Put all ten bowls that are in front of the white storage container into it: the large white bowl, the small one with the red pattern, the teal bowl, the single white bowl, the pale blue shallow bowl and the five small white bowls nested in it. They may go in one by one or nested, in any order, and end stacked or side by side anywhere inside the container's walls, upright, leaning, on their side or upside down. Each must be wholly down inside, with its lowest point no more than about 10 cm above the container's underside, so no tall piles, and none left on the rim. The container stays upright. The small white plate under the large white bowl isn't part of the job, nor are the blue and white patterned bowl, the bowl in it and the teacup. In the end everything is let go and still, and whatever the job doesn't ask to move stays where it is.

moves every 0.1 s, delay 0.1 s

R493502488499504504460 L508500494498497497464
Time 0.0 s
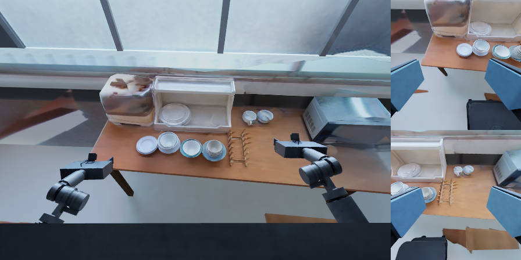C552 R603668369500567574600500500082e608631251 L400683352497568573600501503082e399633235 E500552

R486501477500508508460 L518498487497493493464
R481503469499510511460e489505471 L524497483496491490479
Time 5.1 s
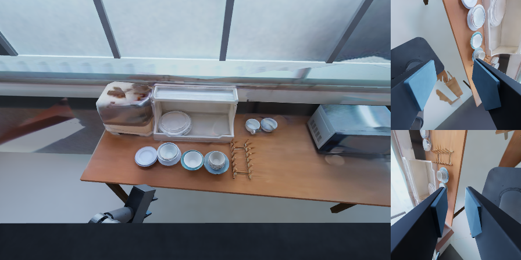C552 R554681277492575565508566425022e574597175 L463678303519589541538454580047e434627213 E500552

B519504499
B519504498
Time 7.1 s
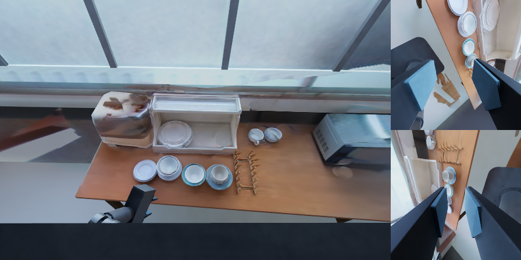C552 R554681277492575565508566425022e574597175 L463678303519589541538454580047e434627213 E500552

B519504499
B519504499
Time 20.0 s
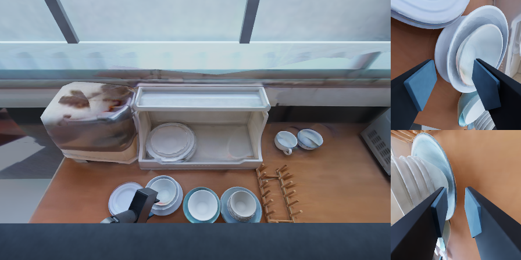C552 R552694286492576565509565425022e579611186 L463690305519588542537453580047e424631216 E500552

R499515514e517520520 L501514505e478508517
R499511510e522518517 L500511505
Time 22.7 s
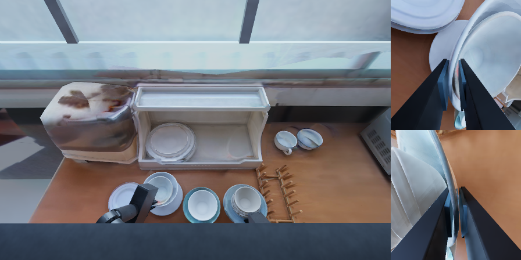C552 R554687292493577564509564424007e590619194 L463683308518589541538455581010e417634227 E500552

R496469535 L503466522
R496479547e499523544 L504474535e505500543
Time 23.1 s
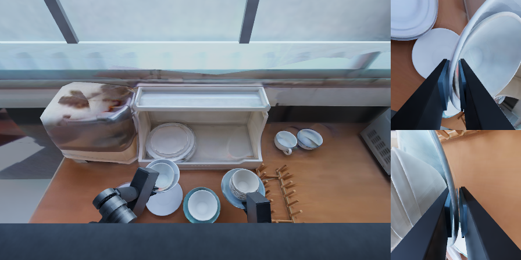C552 R552680310493577563509563423007e588626209 L465672321519589541538455581010e420633243 E500552

R497496559 L502495552
R497496559502501501494 L503499552e494488551
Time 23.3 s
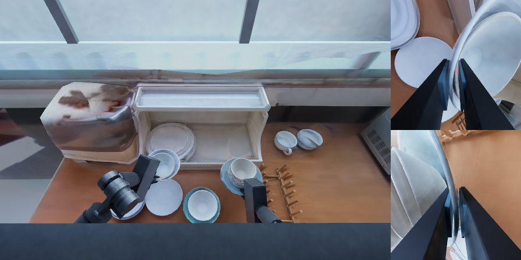C552 R552680322493577563509563423007e587630221 L465672332518589541538455581010e420632253 E500552

R498496558e505507560 L502498552e491485552
R498496558501501500494e508503564 L501498553
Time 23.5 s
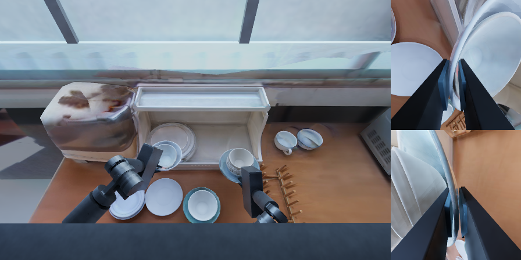C552 R550679334493577563507564423007e587631234 L466672343519589541538455581010e419629264 E500552

R498496558 L502498552
R499496559502502499494 L503498550
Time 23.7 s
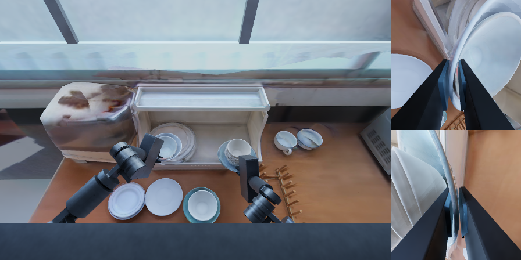C552 R551680346494577563507564423007e587631246 L465672354518589541537455581010e419625273 E500552

R497495558 L503497549500500499492e497473544
R497505550e502486549 L502508541e495475538
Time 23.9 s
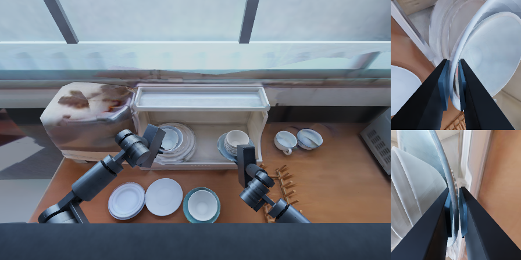C552 R550680358495577564507564424007e586628257 L467672364520589540537455581010e419619281 E500552

R498514541e504486542 L500514534
R499522526 L500521520
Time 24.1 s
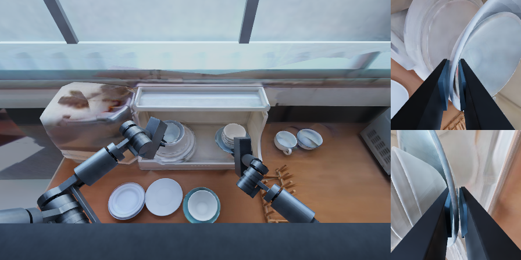C552 R549683367495576564506565424007e586626265 L466676371519589541537455581009e419615287 E500552

R500527513 L500524510
R499525504 L500522503e497495507
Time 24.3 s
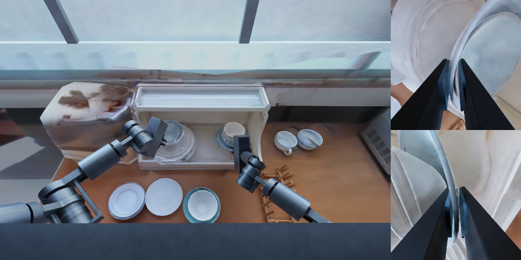C552 R550690369496576565506565424007e586624269 L466681373519589541537455581009e420613289 E500552

R500521501 L500519501e496496506
R499515501 L499513501
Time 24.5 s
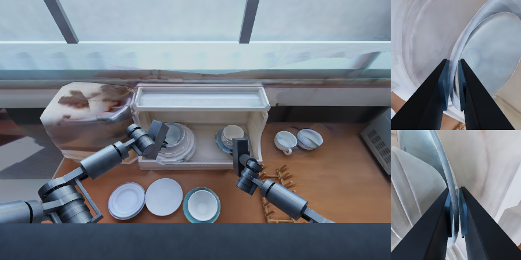C552 R550694370496576565506565424007e585624269 L467685374519589541537455581009e419612290 E500552

R499510501e503497508 L499509500
R500505500e505498506 L500505500
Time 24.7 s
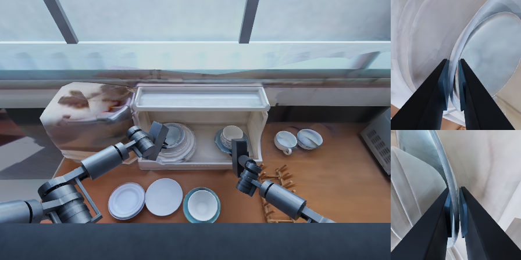C552 R548694371495575566505566425007e585623271 L467686374520589542536454581009e419612291 E500552

hold
hold
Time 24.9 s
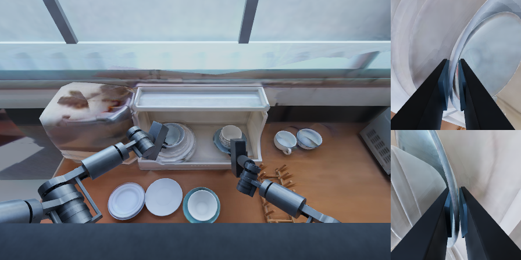C552 R548694371494575566507567426007e585623271 L467686375519589542536454581009e419612291 E500552

hold
R500501500500500500514 L500500500500500500514
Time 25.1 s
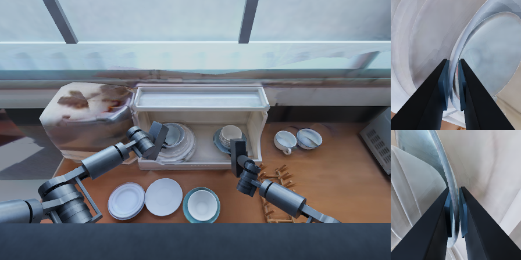C552 R548694371494575566507567426007e585623271 L467686375519589542536454581009e419612291 E500552

R500500500500500500509 L500500500500500500512
L500500500500500500505
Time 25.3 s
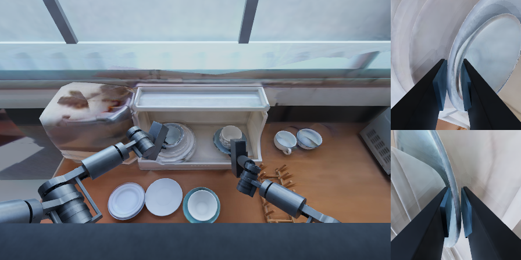C552 R549695371495575566507566425017e585623271 L467686375519589542536454581022e419612291 E500552

hold
hold
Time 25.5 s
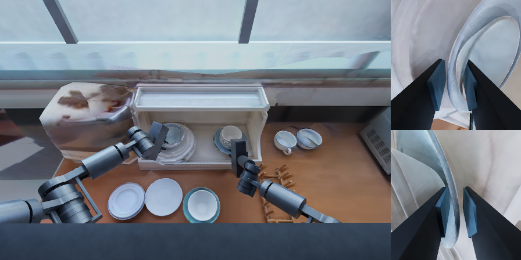C552 R549695371495575566507566425017e585623271 L467686375519589542536454581021e419612291 E500552

hold
R500498497 L498493497
R500495495 L497486494
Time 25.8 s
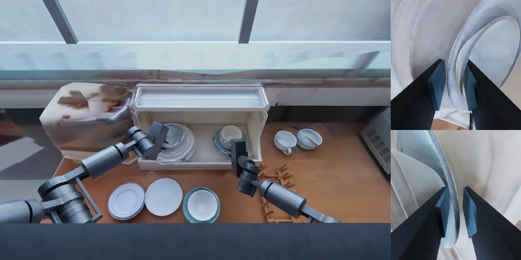C552 R549694370495575566507566425017e586623271 L467685374519589542536454581021e419613290 E500552

R500492493 L496478490
R501490490 L494473485
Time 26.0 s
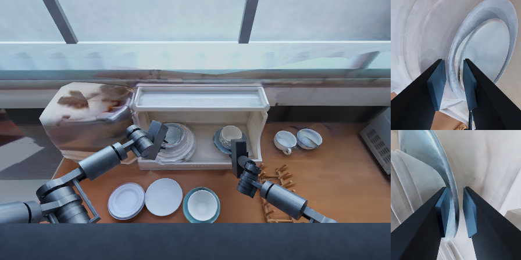C552 R549693369495575566507566425017e587624269 L466680372519589542537454581021e417614289 E500552

R501488487 L498473473500504500500e477511490
R500486486e515505493 L503475462500508500500e476513486
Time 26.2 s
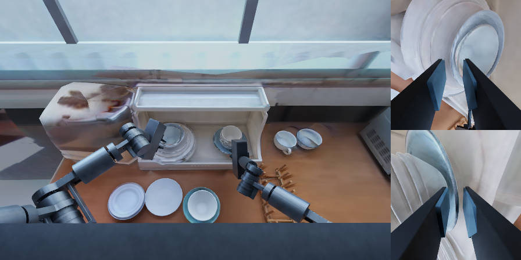C552 R549690366495575566507566425017e589625267 L466673366520589541539454580021e413617286 E500552

R500485484e516505493 L509489453501512500500
R501483483 L518499447501515498500
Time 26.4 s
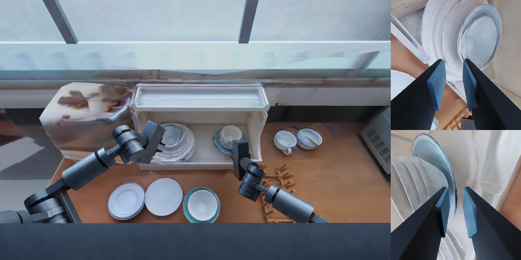C552 R549686363495575566507566425017e592626265 L468670357524588540545453576021e408620282 E500552

R501484478 L518506444500515499500
R501483473 L519506443501516500500e500521463
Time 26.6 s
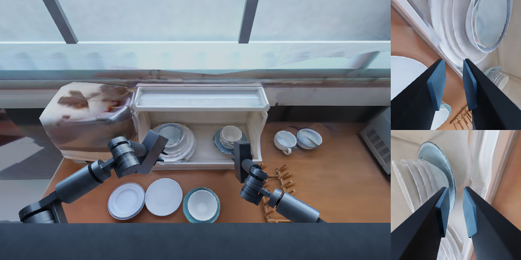C552 R549683358495575566507566425017e594628262 L472671344529588537554453570021e406624275 E500552

R500485472 L519506443500516500500e506520460
R500487472 L521506441499515499500
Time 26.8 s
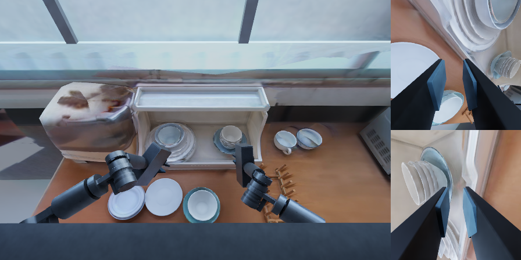C552 R550679352495575566506566425017e595629257 L475672332533588534563453562021e406628268 E500552

R499489474 L519505444500515499500
R499490476 L519506444500516499500e508513459
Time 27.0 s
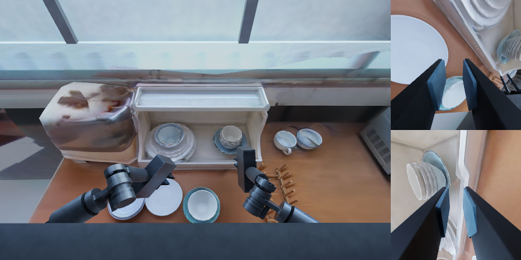C552 R550676347495575566506566425017e596630253 L481673320538588530569452554021e407631261 E500552

R500491479 L516505451500514499500e514512457
R500492481 L517504454499511499500
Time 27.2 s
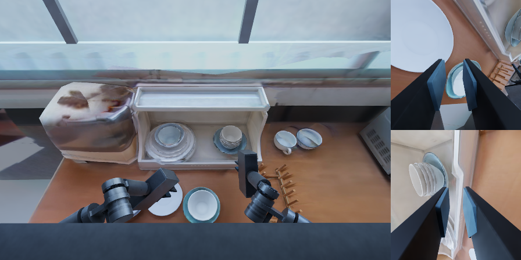C552 R550674342495575566506566425017e596631249 L484674308541588525575452546021e408633253 E500552

R500494484 L513504464500509500500
R499495486 L509503472500508499500e511504472
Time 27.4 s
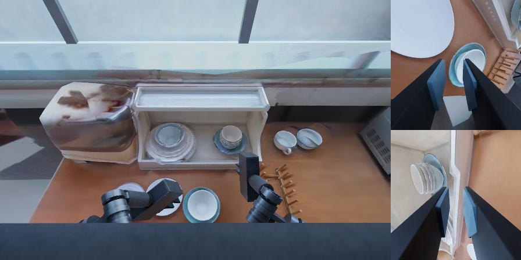C552 R550673338495575566506566425017e597631246 L487675301543587523578452540021e410634247 E500552

R499497492e504501498 L505502484500504499500e511503477
Re504500503 L502501496
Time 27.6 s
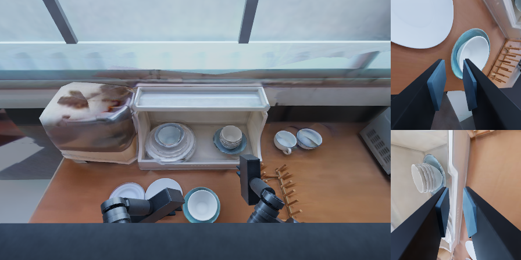C552 R549672336495575566507566425017e597631245 L488675296544587520579451537021e411634243 E500552

hold
hold
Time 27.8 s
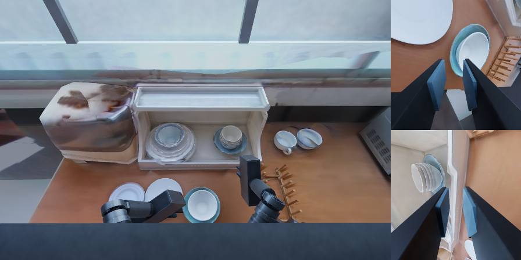C552 R550672336495575566507566425017e598631246 L488675297544587521579451537021e412635242 E500552

hold
L504506501500500500531
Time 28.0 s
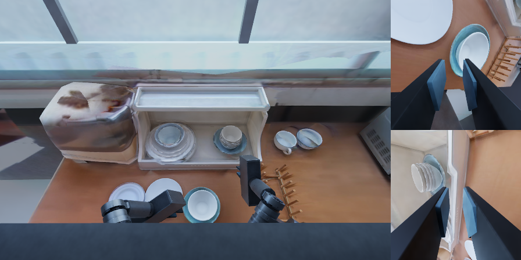C552 R550672336495575566507566425017e598631246 L488675297544587521579451537021e412635242 E500552

L508513502500500501531
L511520502500500501516e517500490
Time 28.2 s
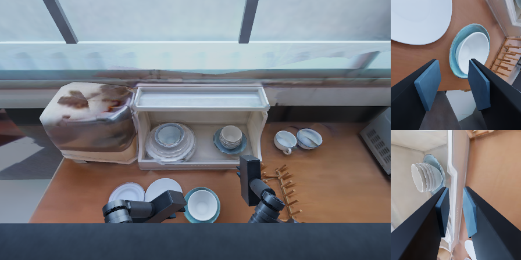C552 R550672336495575566507566425017e598631246 L490678297544587521579451537052e414635242 E500552

L514523503e519499488
L514524503
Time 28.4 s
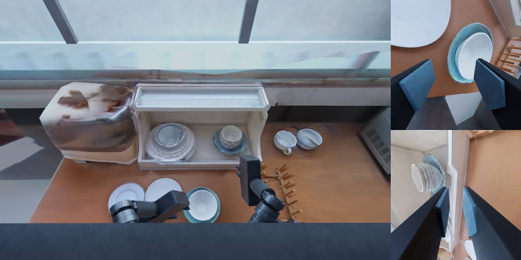C552 R550672336495575566507566425017e598631246 L493683298544587521579451537052e417634240 E500552

L514525504
L510521504
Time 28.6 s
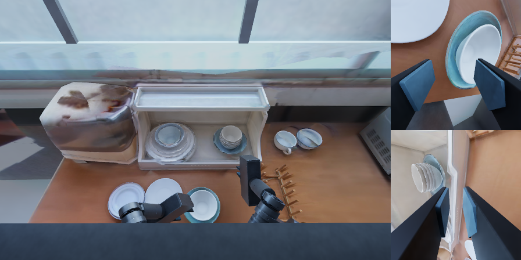C552 R550672336495575566507566425017e598631246 L496688299544587521579451537052e419634240 E500552

L507519503
L503514502
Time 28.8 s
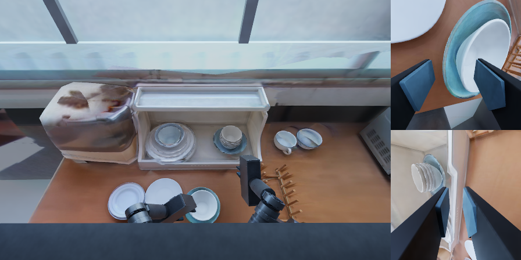C552 R550672336495575566507566425017e598631246 L498692299544587521579451537052e420634241 E500552

L501511501
L501506501e504500497
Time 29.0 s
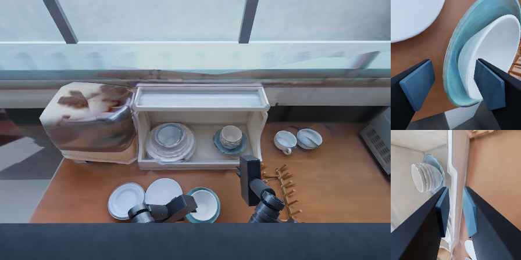C552 R550672336495575566507566425017e598631246 L498695300544587521579451537052e420634241 E500552

L500501500e504500496
hold
